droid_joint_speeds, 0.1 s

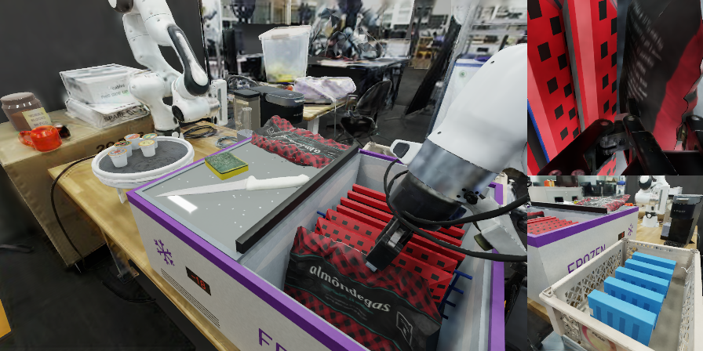R joints 3 -5 40 -154 37 169 -4, 378 313 208, 21 29 -93, -22 94 25, 32. Camera 258 629 553, 68 -53 -50, -62 -78 -1

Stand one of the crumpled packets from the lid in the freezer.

[0.00, 0.14, 0.02, -0.01, -0.03, 0.14, 0.01, 1.00]
